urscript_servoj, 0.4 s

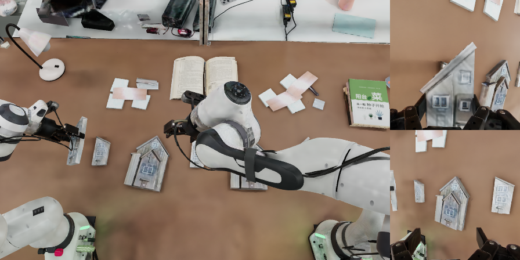R joints 88 11 -30 -114 34 143 35, 314 82 286, -1 46 -89, 2 -89 -46, 87. L joints 28 -6 -12 -155 -43 129 46, 363 527 119, 1 -54 -84, 8 -84 54, 72. Camera 1 4 1129, 38 2 -93, 3 -100 -1
servoj([1.5349, 0.1860, -0.5245, -1.9851, 0.5880, 2.4903, 0.6108]) # right
rq_move(0) # right
servoj([0.4968, -0.1129, -0.2180, -2.7008, -0.7533, 2.2590, 0.7972]) # left
rq_move(46) # left

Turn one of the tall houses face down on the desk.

servoj([0.4870, -0.0735, -0.1935, -2.6730, -0.9109, 2.0900, 0.9107]) # left
rq_move(163) # left
